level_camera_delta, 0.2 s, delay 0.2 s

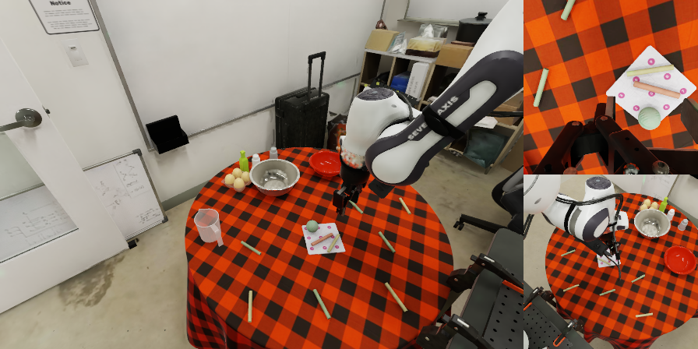R 228 542 518, 2 100 2, -74 3 -68, 66. Camera 709, -3 62 78, 100 4 0

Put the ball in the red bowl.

R453549522498499502501
